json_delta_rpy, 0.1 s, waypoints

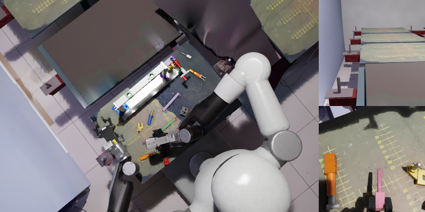R 303 126 19, 31 57 -76, 90 -44 4, 11. L 519 256 103, 98 -6 -19, -5 -100 1, 28. Camera 329 67 1302, 6 -5 -100, -63 -77 0

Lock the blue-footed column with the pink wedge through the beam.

{"right": {"position": {"x": 40.5, "y": -27.8, "z": 18.7}, "rotation": {"roll": 1.6, "pitch": -12.0, "yaw": -0.8}, "grip": 0.00}, "left": {"position": {"x": -49.5, "y": -43.8, "z": -7.8}, "rotation": {"roll": -0.7, "pitch": -2.6, "yaw": -3.0}, "grip": 0.39}}
